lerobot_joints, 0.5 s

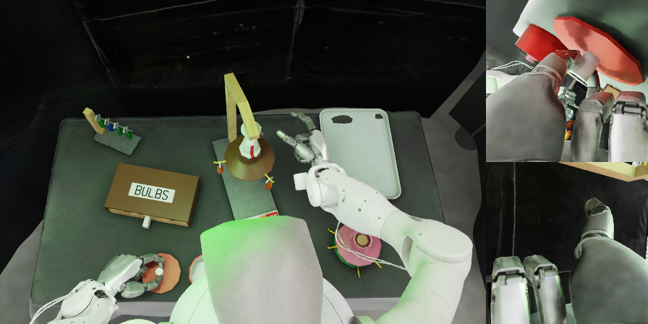R joints 63 -40 -2 76 -6 -32 25, 589 -100 158, 51 86 4, -77 44 46, 95, tips -62 -42 198, -64 -157 197, -26 -78 97, -6 -80 91, 13 -87 81. L joints -41 -56 88 101 -106 -14 30, 219 256 23, 2 -70 -71, 100 3 0, 17, tips -42 84 192, -43 110 193, -25 79 97, -4 81 92, 15 86 82. Camera 48 38 1169, 40 -2 -92, -3 -100 0
{"right_j1.pos": 63.0, "right_j2.pos": -39.6, "right_j3.pos": -2.4, "right_j4.pos": 75.8, "right_j5.pos": -6.2, "right_j6.pos": -31.8, "right_j7.pos": 25.2, "right_grip.pos": 100, "right_thumb_x.pos": -62.3, "right_thumb_y.pos": -42.1, "right_thumb_z.pos": 198.1, "right_index_x.pos": -63.7, "right_index_y.pos": -156.8, "right_index_z.pos": 196.6, "right_middle_x.pos": -25.6, "right_middle_y.pos": -77.5, "right_middle_z.pos": 96.6, "right_ring_x.pos": -5.6, "right_ring_y.pos": -80.4, "right_ring_z.pos": 90.6, "right_little_x.pos": 13.0, "right_little_y.pos": -86.5, "right_little_z.pos": 80.5, "left_j1.pos": -40.6, "left_j2.pos": -55.8, "left_j3.pos": 88.5, "left_j4.pos": 101.3, "left_j5.pos": -106.4, "left_j6.pos": -13.6, "left_j7.pos": 30.3, "left_grip.pos": 18, "left_thumb_x.pos": -42.1, "left_thumb_y.pos": 83.5, "left_thumb_z.pos": 192.5, "left_index_x.pos": -43.1, "left_index_y.pos": 109.7, "left_index_z.pos": 193.2, "left_middle_x.pos": -24.8, "left_middle_y.pos": 78.5, "left_middle_z.pos": 97.3, "left_ring_x.pos": -3.9, "left_ring_y.pos": 80.8, "left_ring_z.pos": 92.5, "left_little_x.pos": 14.7, "left_little_y.pos": 85.7, "left_little_z.pos": 81.9}

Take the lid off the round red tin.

{"right_j1.pos": 63.0, "right_j2.pos": -39.6, "right_j3.pos": -2.4, "right_j4.pos": 75.8, "right_j5.pos": -6.2, "right_j6.pos": -31.8, "right_j7.pos": 25.2, "right_grip.pos": 100, "right_thumb_x.pos": -62.3, "right_thumb_y.pos": -42.1, "right_thumb_z.pos": 198.1, "right_index_x.pos": -63.7, "right_index_y.pos": -156.8, "right_index_z.pos": 196.6, "right_middle_x.pos": -25.6, "right_middle_y.pos": -77.5, "right_middle_z.pos": 96.7, "right_ring_x.pos": -5.6, "right_ring_y.pos": -80.4, "right_ring_z.pos": 90.6, "right_little_x.pos": 13.0, "right_little_y.pos": -86.5, "right_little_z.pos": 80.5, "left_j1.pos": -40.6, "left_j2.pos": -55.8, "left_j3.pos": 88.5, "left_j4.pos": 101.4, "left_j5.pos": -106.4, "left_j6.pos": -13.6, "left_j7.pos": 30.3, "left_grip.pos": 43, "left_thumb_x.pos": -47.6, "left_thumb_y.pos": 73.3, "left_thumb_z.pos": 196.2, "left_index_x.pos": -47.1, "left_index_y.pos": 121.0, "left_index_z.pos": 196.5, "left_middle_x.pos": -24.8, "left_middle_y.pos": 78.5, "left_middle_z.pos": 97.3, "left_ring_x.pos": -3.9, "left_ring_y.pos": 80.8, "left_ring_z.pos": 92.5, "left_little_x.pos": 14.7, "left_little_y.pos": 85.7, "left_little_z.pos": 81.8}
